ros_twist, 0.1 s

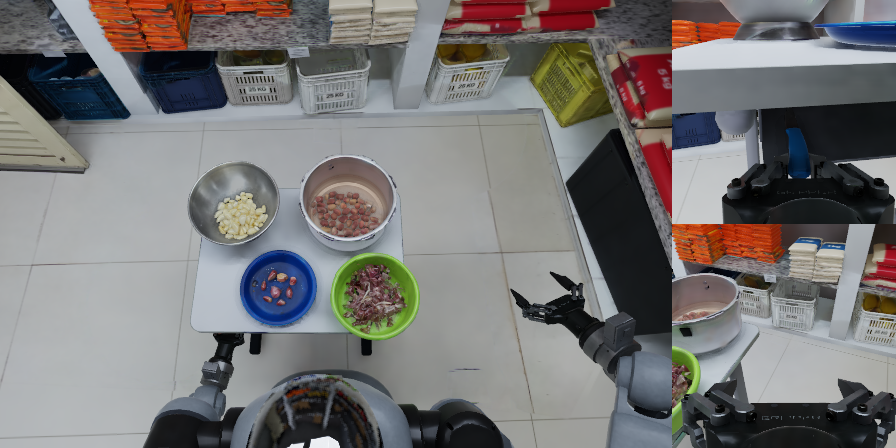R 301 -471 410, 77 30 -57, 36 -93 0, 102. L 335 268 17, 95 -18 -26, -18 -98 0, 21. Camera 57 -15 1344, 38 -2 -92, -2 -100 1

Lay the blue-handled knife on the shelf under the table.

right_twist: {linear: {x: 0.000, y: 0.000, z: 0.000}, angular: {x: 0.00, y: 0.00, z: 0.00}}
right_gripper: {position: 0.102}
left_twist: {linear: {x: 0.042, y: -0.006, z: -0.003}, angular: {x: 0.03, y: 0.00, z: -0.03}}
left_gripper: {position: 0.000}
